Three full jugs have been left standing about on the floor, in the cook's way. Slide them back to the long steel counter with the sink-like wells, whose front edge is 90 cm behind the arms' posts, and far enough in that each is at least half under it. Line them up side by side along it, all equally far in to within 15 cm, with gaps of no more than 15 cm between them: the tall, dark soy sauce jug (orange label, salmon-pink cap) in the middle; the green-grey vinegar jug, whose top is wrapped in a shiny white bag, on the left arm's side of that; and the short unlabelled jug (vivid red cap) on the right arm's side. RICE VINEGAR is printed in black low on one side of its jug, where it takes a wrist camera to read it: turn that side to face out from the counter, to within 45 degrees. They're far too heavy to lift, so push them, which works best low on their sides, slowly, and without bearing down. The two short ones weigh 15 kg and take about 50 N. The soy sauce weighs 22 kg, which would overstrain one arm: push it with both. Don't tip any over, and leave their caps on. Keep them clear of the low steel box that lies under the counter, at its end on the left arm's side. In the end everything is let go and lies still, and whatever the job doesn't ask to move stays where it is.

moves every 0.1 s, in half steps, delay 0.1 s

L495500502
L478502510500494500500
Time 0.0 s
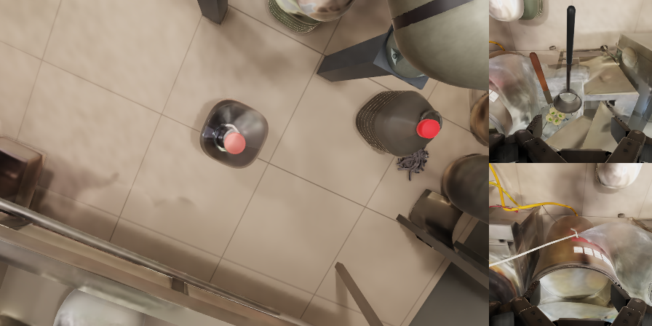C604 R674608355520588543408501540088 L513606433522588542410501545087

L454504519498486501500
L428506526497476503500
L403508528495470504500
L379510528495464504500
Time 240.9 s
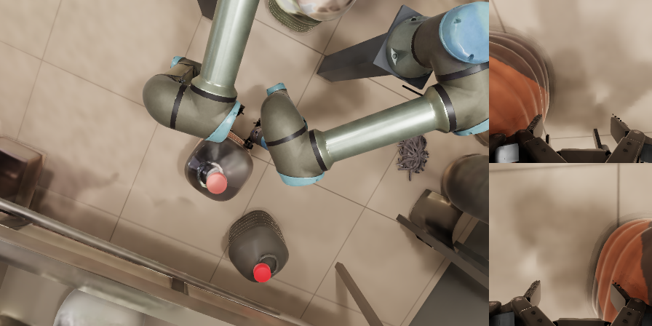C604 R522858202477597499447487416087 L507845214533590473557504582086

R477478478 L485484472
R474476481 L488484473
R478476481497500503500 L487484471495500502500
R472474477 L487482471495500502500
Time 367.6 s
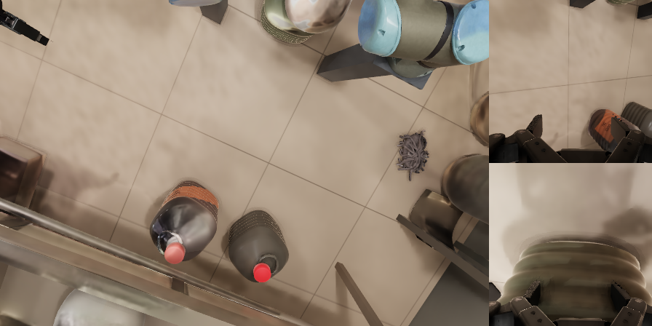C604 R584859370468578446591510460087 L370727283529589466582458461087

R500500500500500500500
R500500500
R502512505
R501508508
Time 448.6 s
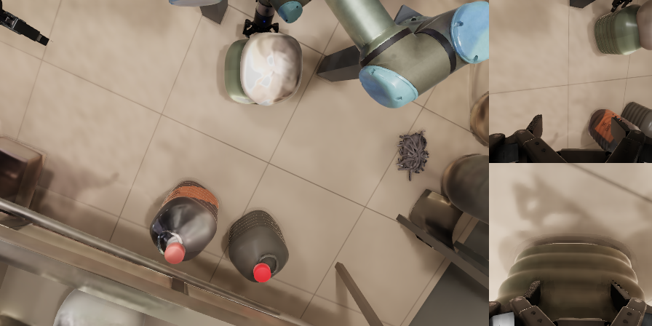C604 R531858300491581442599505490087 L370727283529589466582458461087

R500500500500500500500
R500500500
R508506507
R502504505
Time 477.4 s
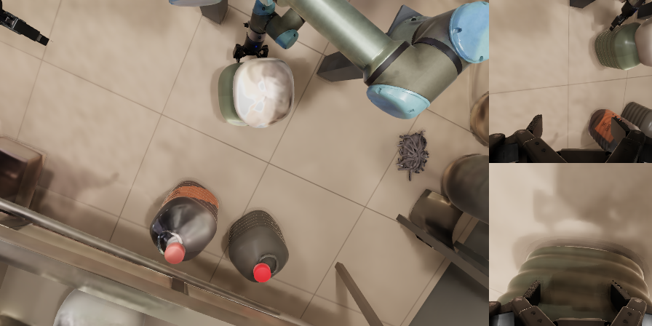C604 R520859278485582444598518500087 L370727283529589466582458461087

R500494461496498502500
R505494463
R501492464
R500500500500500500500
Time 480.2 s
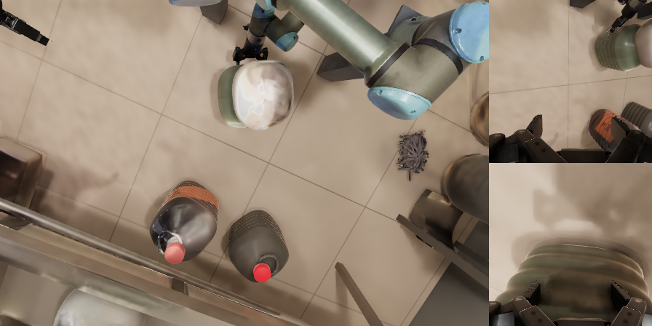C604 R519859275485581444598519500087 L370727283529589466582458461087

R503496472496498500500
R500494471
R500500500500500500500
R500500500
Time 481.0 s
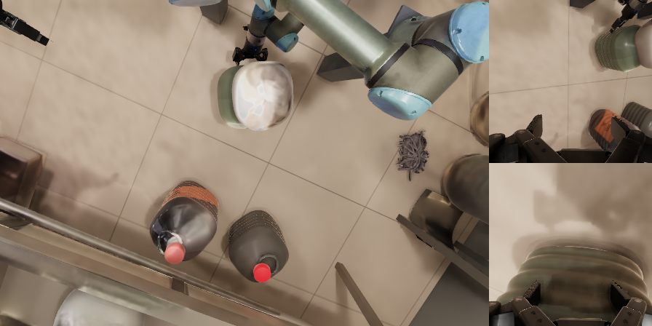C604 R519859275484582445598519500087 L370727283529589466582458461087

R500498485494496501500
R497496484
R495496485
R499496483
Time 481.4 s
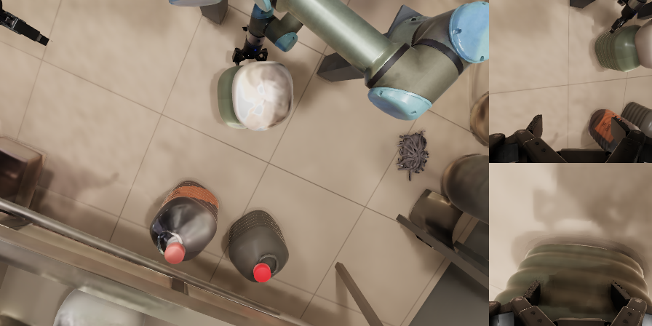C604 R518859274485581443598519501088 L370727283529589466582458461087

R502496479
R502496475
R499496474
R505496472
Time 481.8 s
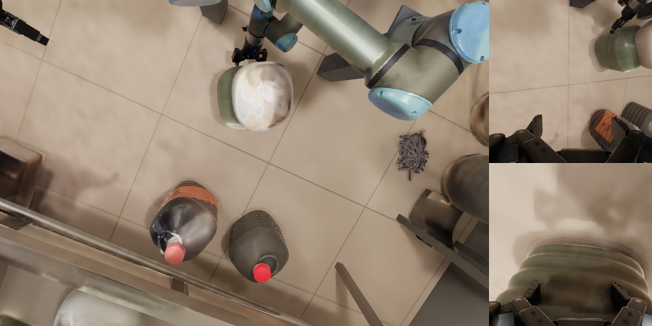C604 R518859274485581443598519501087 L370727283529589466582458461087

R502494471
R500500500500500500500
R500500500
R504506509
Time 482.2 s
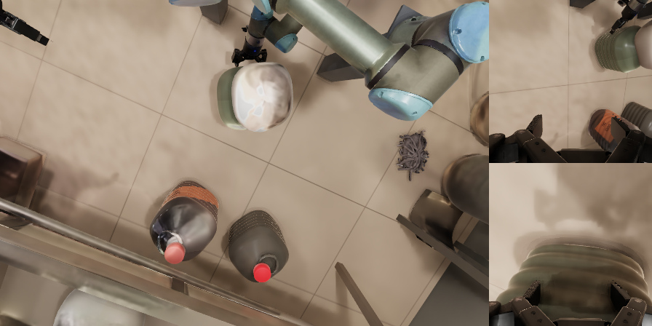C604 R518859274485581444598519502087 L370727283529589466582458461087

R501504506
R499504507
R499498494
R500498485497500499500
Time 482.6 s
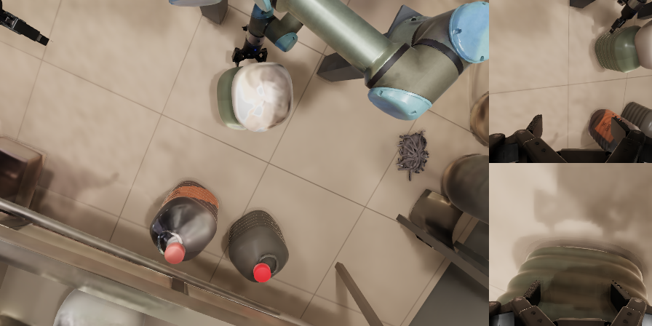C604 R518859275485581444598519501087 L370727283529589466582458461087

R499496483
R499498487
R499498487
R500496485
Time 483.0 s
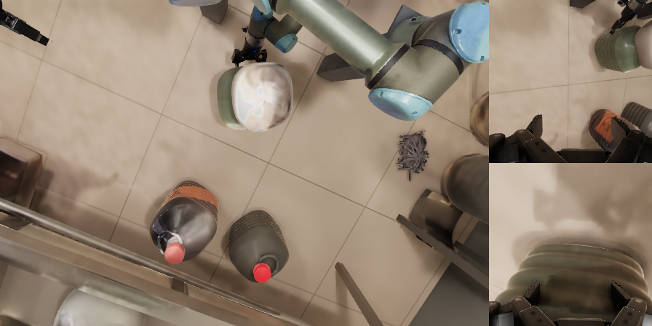C604 R518859273485581443598519501088 L370727283529589466582458461087

R503496481
R504494479
R504494479
R504494479
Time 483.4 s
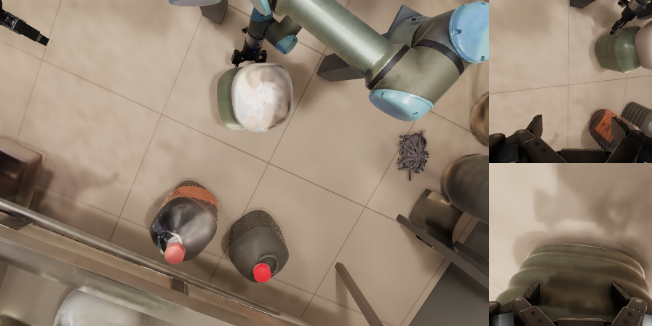C604 R518858272485581444598519501088 L370727283529589466582458461087

R504494479
R505494472
R501492473496498502500
R503492463
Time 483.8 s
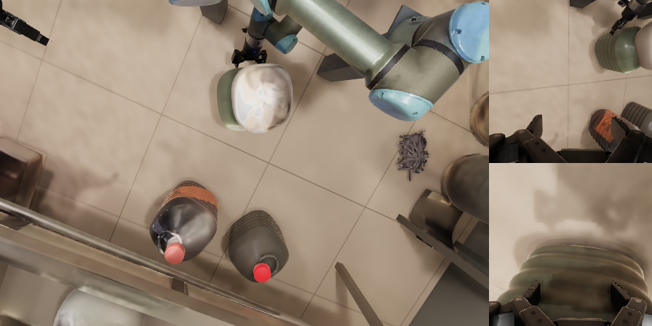C604 R518858273485581444598519501087 L370727283529589466582458461087

R501492464
R506496464
R500492461
R500500500500500500500
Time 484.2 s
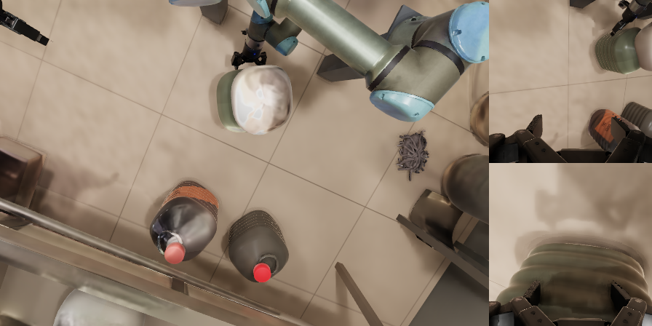C604 R517858271484581444598520502087 L370727283529589466582458461087

R500500500
R505502506
hold
hold
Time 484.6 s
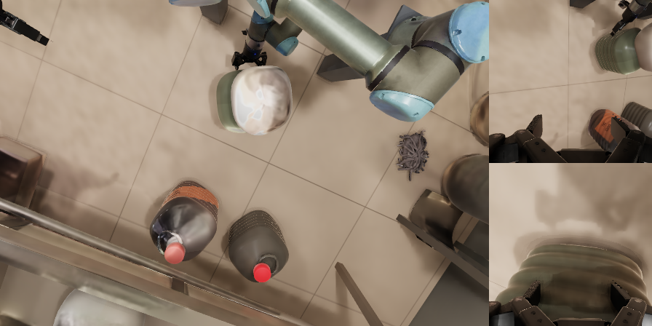C604 R518858271484581444598520502087 L370727283529589466582458461087

R499498492499500498500
R498496486497498497500
R499496483
R498496486
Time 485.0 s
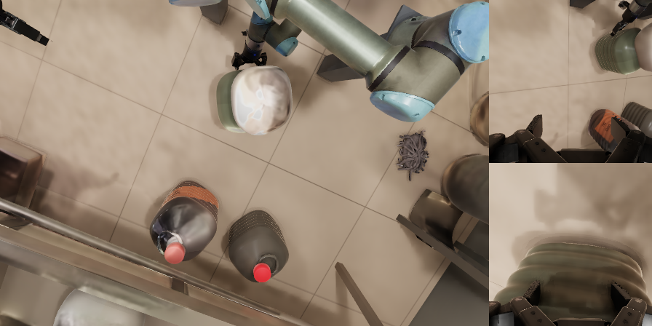C604 R518858270486581443598519502088 L370727283529589466582458461087

R499498483
R501496482
R500496476
R499496474
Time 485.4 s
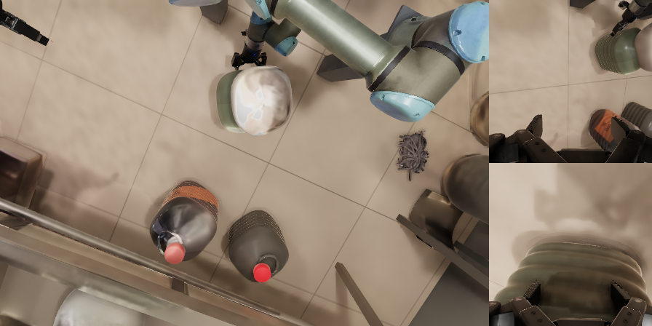C604 R517858269485581443598519503088 L370727283529589466582458461087

R500500500500500500500
R500500500
R502506510
R499504507
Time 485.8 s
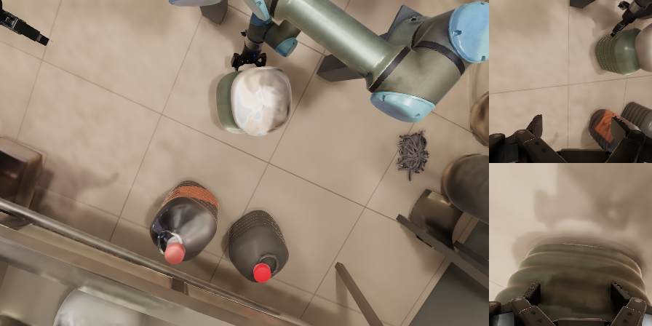C604 R517858269485581444598519503087 L370727283529589466582458461087

R499504507
R499498494498500501500
R496496486496498500500
R497496484
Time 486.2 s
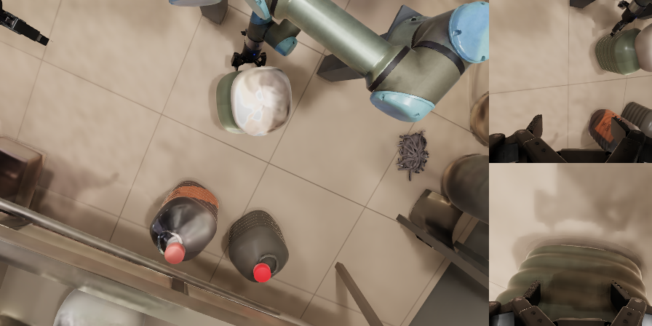C604 R517858269485581443598520502087 L370727283529589466582458461087

R496498486
R499498487
R498496481
R497496479
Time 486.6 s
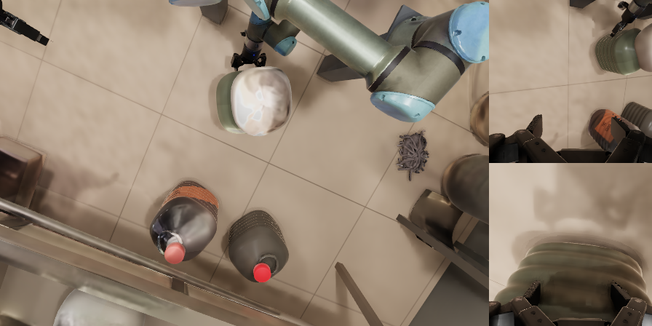C604 R517858269486581443598519503088 L370727283529589466582458461087

R501496478
R497496473499500503500
R504496474
R500494471
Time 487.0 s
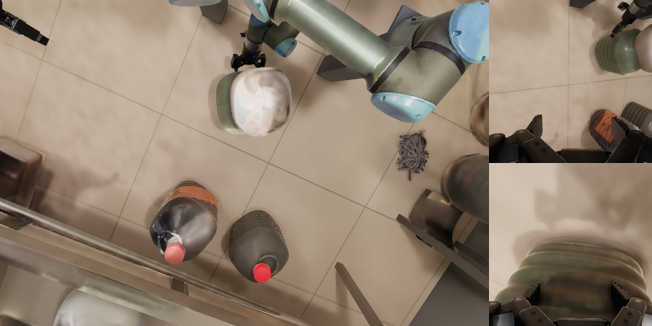C604 R516858268485581443598520503087 L370727283529589466582458461087

R500500500500500500500
R500500500
R504502505
hold
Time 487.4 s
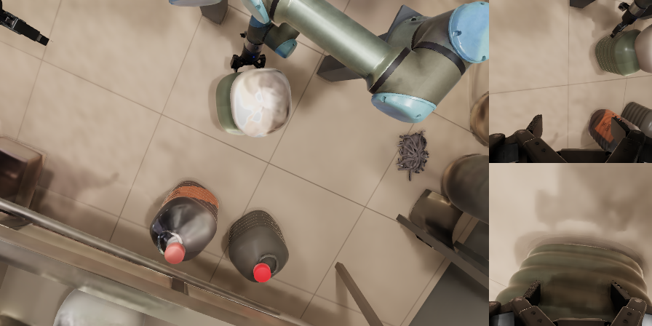C604 R517858268485581443598520503087 L370727283529589466582458461087

hold
R498498495
R496496486497498499500
R497496484
R497496484
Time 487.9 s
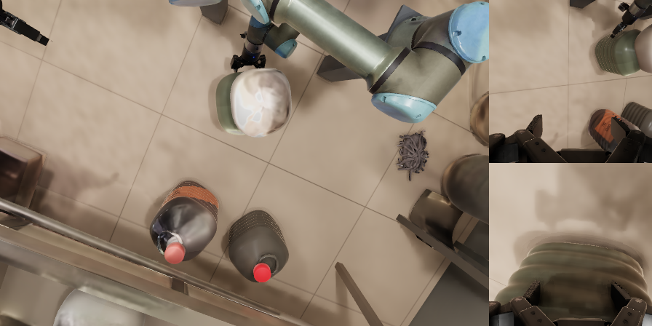C604 R516858268485581443598520503088 L370727283529589466582458461087

R500496480
R497496475
R500500500500500500500
R500500500
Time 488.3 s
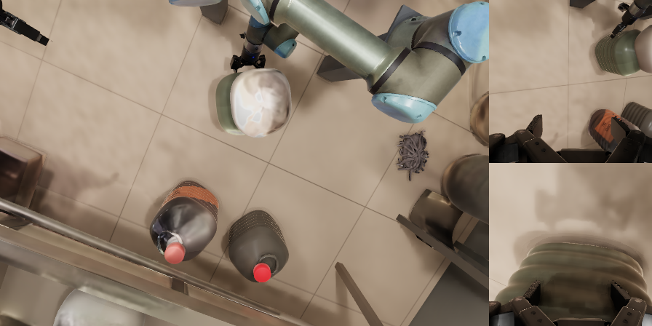C604 R516858267485581444598520504088 L370727283529589466582458461087

R505502506
hold
hold
hold
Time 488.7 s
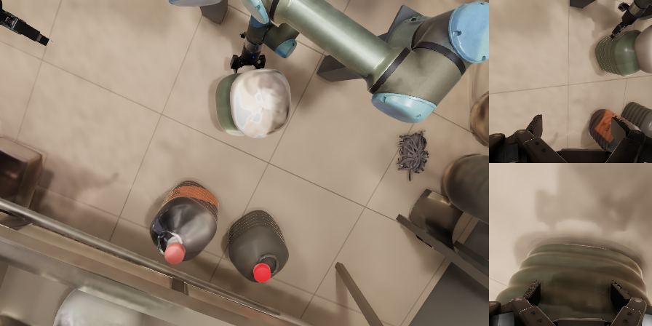C604 R516858267485581443598520503087 L370727283529589466582458461087

R499498494
R498496486497498499500
R499496483
R498496486
R499496483
R500496480
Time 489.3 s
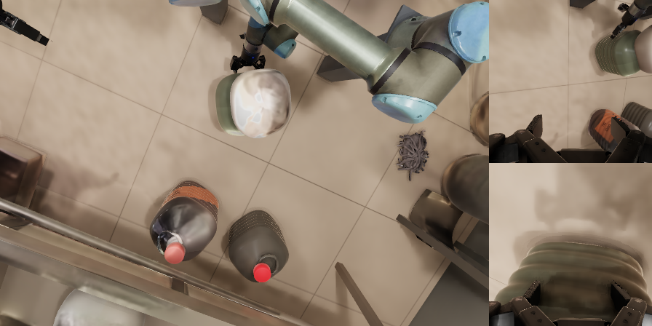C604 R516858267486581443598520504088 L370727283529589466582458461087

R504496479
R500496476
R503496472
R500494471
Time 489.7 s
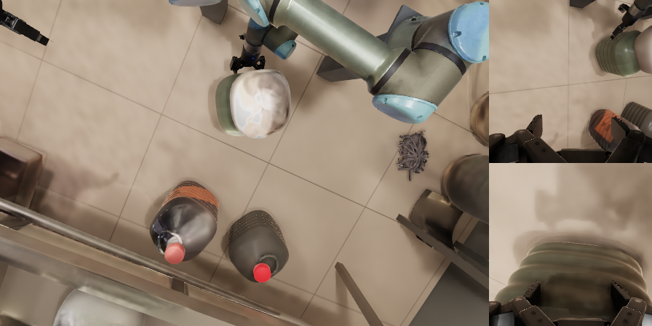C604 R516857267486581444598520504087 L370727283529589466582458461087

R501494464
R500492467
R500500500500500500500
R500500500
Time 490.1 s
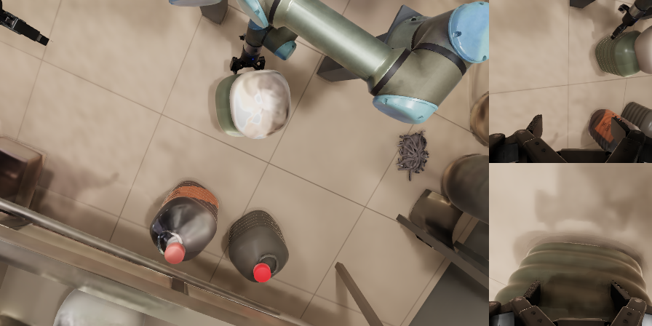C604 R516857266486582444598520504087 L370727283529589466582458461087

R503506507
R500504504
R499504507
R498498495497498499500
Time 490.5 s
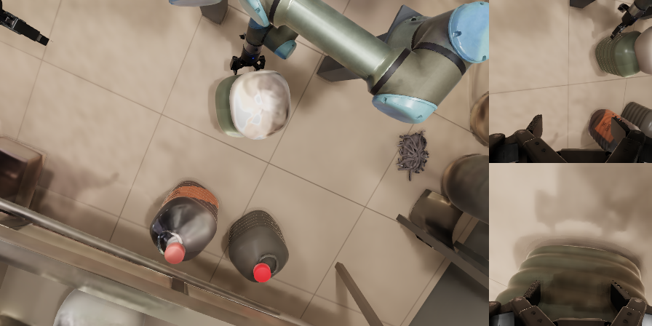C604 R516858267485581444598520504087 L370727283529589466582458461087

R496496486496498500500
R495496485
R493496490
R495496489
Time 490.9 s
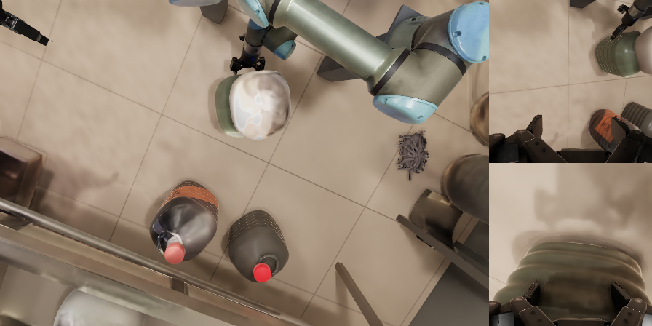C604 R516858265486581443598520504088 L370727283529589466582458461087

R498496486
R500496485
R502494479
R500494476
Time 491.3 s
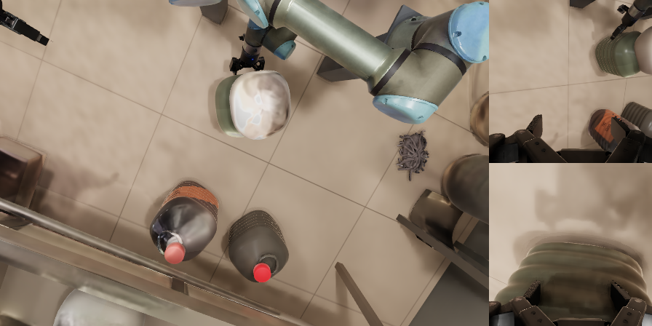C604 R515858265486581443598520504087 L370727283529589466582458461087

R500500500500500500500
R500500500
R501506506
R500504504
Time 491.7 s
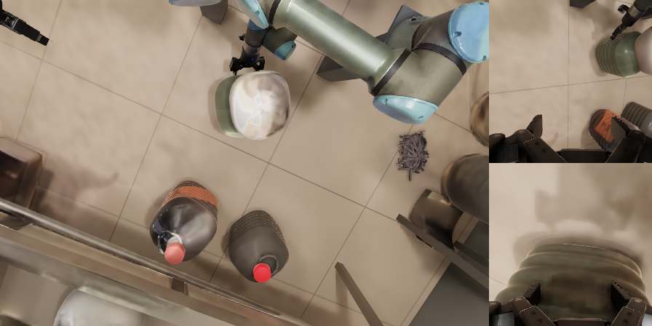C604 R516858265486581443598520504087 L370727283529589466582458461087

R499504507
R499498494
R498496486498500501500
R497496484
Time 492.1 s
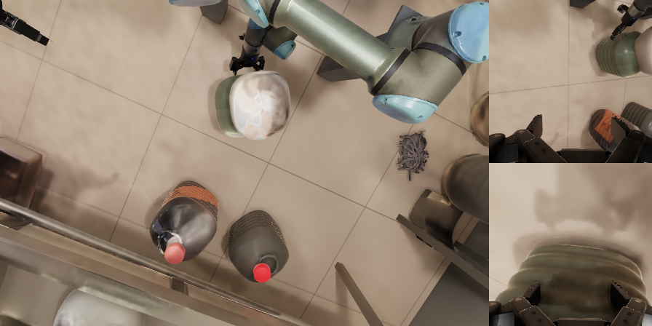C604 R516858265486581443598520504087 L370727283529589466582458461087

R497498488
R498498486
R501498482
R501498478
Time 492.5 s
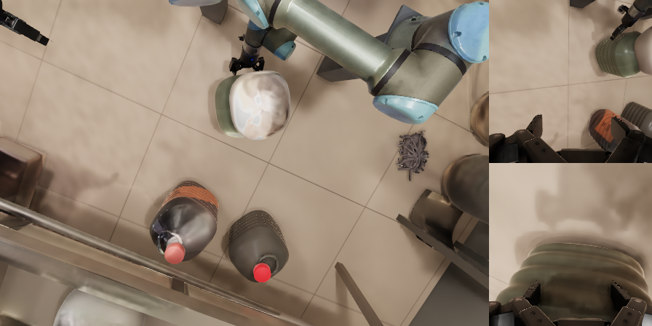C604 R515858265485581443598521504087 L370727283529589466582458461087

R500496476
R500500500500500500500
R500500500
R501504506
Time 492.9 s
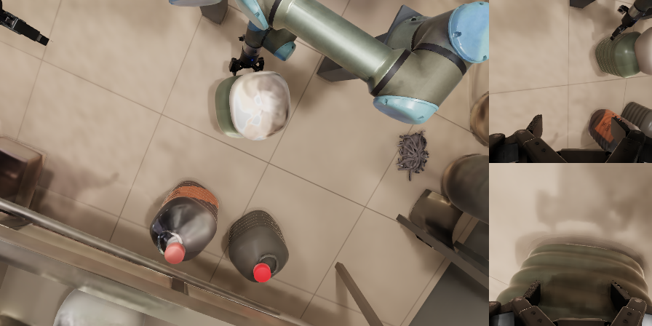C604 R515858265485582444598521505087 L370727283529589466582458461087

R499504503
R499504507
R499498494499500498500
R499496487497498499500
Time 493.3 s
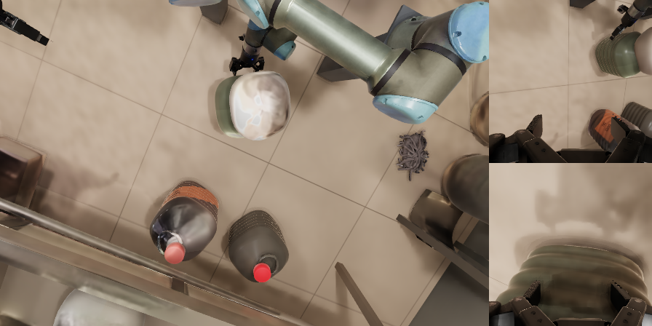C604 R515859265485581443598521504087 L370727283529589466582458461087

R498496486
R495496489
R496496486
R499496483
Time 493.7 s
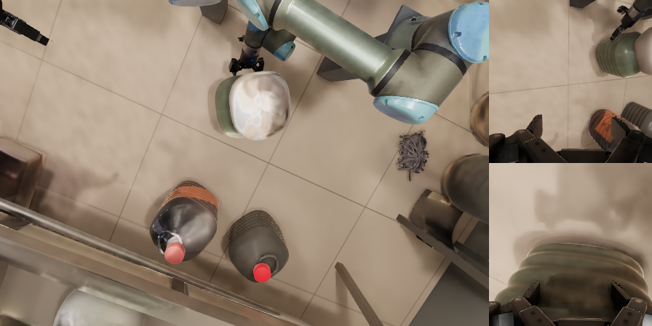C604 R515858264486581443598520505088 L370727283529589466582458461087

R501496482
R503494481
R504494479
R505494478
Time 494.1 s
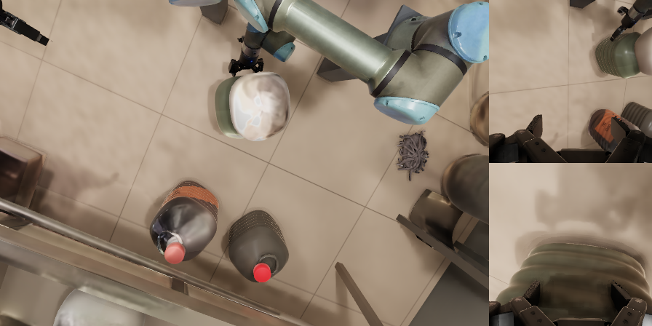C604 R514858263485581443598521505088 L370727283529589466582458461087

R505494478
R505494472
R503494472
R504494470
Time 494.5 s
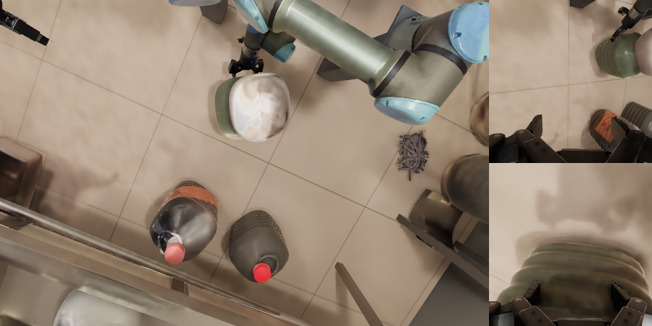C604 R515858263486581444598521505087 L370727283529589466582458461087

R501492469
R504494470
R500492467496498500500
R505494467
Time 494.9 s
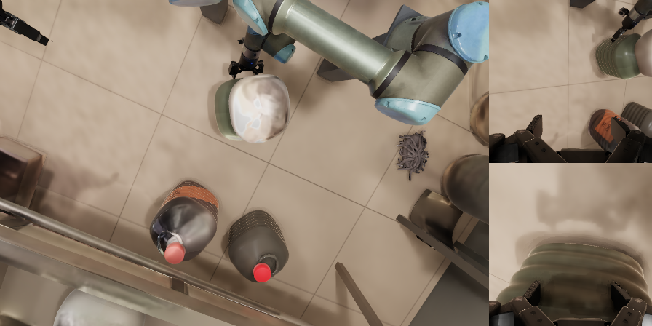C604 R515857262486581444598521505087 L370727283529589466582458461087

R501492462
R505496472
R501494469
R500500500500500500500
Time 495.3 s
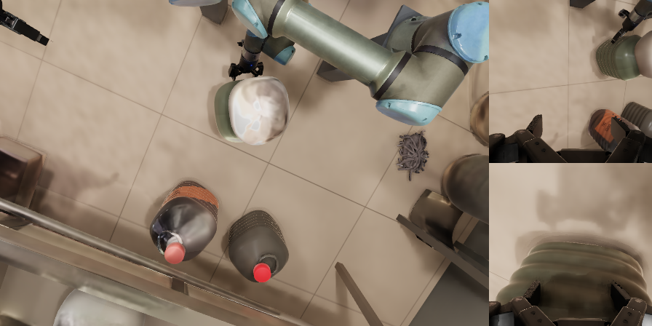C604 R514857259486581443598521505087 L370727283529589466582458461087

R500500500
R502502505
hold
hold
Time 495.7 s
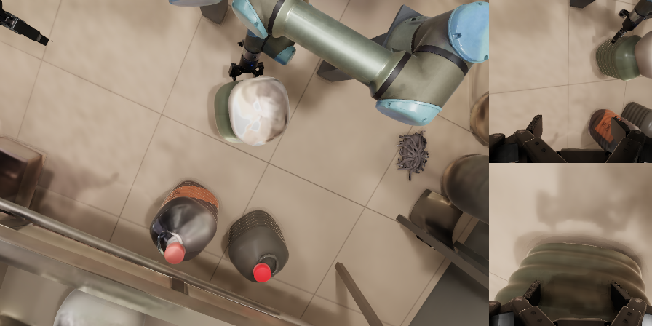C604 R515857260486581443598521505087 L370727283529589466582458461087

R498498496
R498498490497498499500
R496498486
R497498488
R498496486
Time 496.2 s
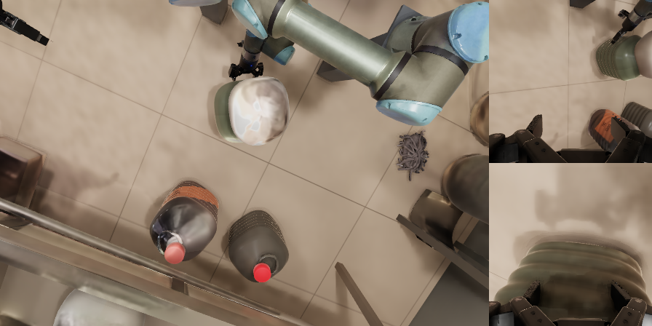C604 R514857259487581443598520506088 L370727283529589466582458461087

R498496481
R496496477
R501496478
R498494470
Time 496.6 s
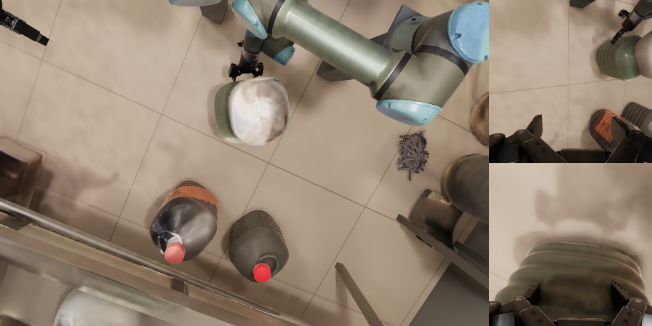C604 R514857259486581443598520506087 L370727283529589466582458461087

R500500500500500500500
hold
R502502505
hold
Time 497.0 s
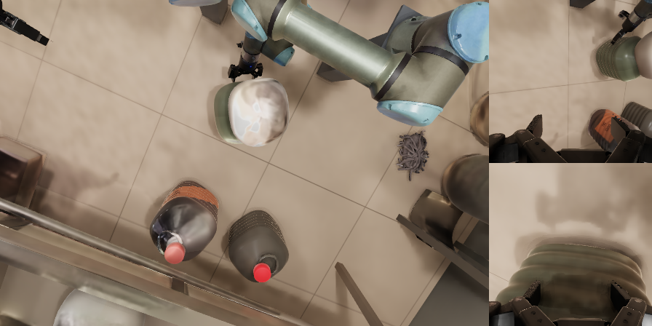C604 R514857258487582444598520506087 L370727283529589466582458461087

hold
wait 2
R498498496
R499498492498500501500
R497498488
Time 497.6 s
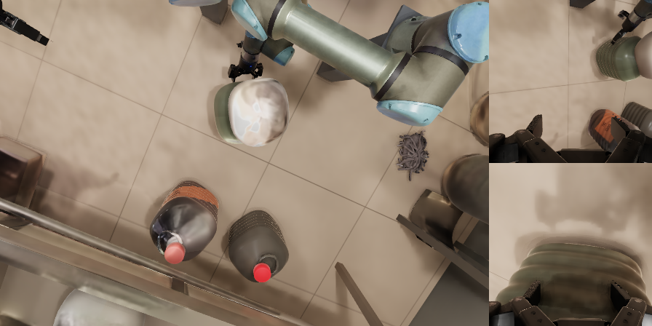C604 R514857258486581443598520506087 L370727283529589466582458461087

R499500487496498500500
R499500487
R502498486
R502498484
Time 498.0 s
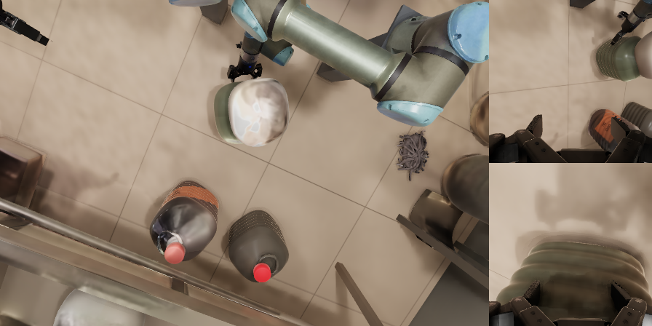C604 R513857258487581442598521506087 L370727283529589466582458461087

R498498481
R502498479
R500498476
R500500500500500500500
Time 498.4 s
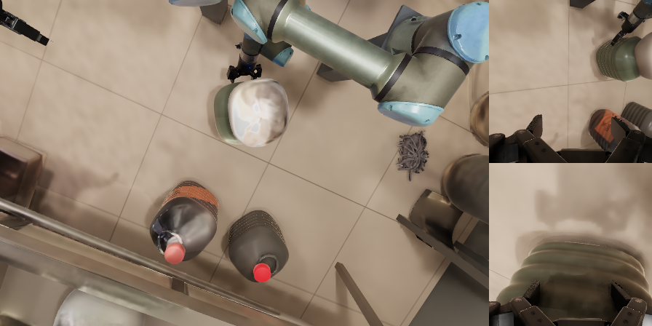C604 R513857257487581443598521506088 L370727283529589466582458461087

R500500500
R502502505
hold
hold
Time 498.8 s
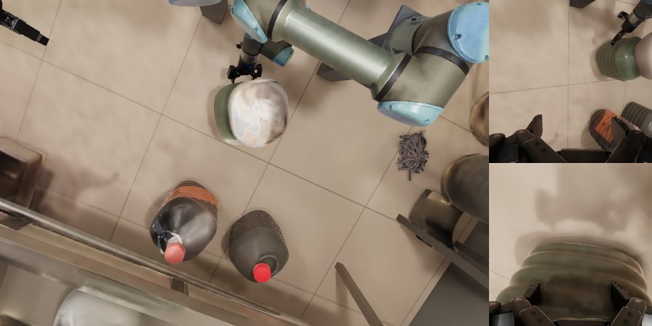C604 R513858257487581443598521506087 L370727283529589466582458461087

R499498498
R499498494
R500498489498500501500
R498498490
R500500491
R501500488
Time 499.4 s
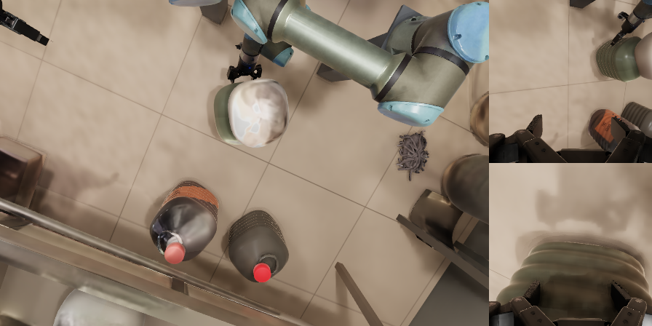C604 R513857257486581443598521506088 L370727283529589466582458461087

R502498486
R504498485
R503496483
R505496482
